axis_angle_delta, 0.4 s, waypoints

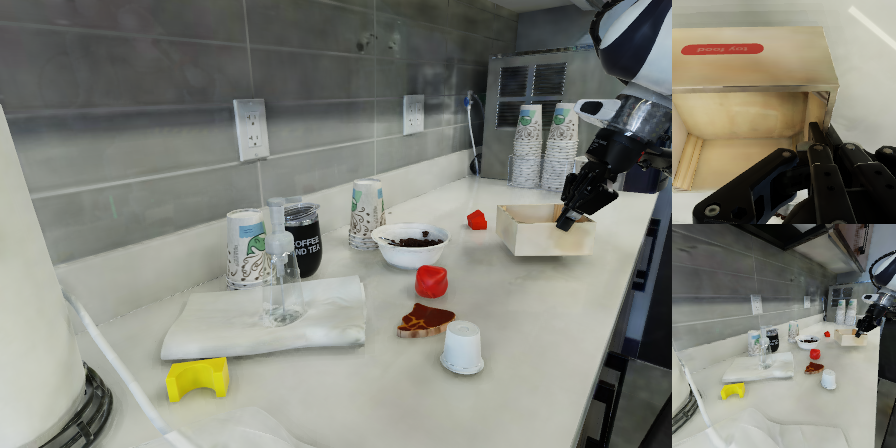R 345 -178 89, 31 32 -90, -71 70 0, 5. Camera 71 535 314, 76 -57 -31, -61 -79 -4

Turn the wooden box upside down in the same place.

position: 0.1 -2.7 2.3; rotation: -0.70 0.53 0.47 28.2; gripper: 0.0
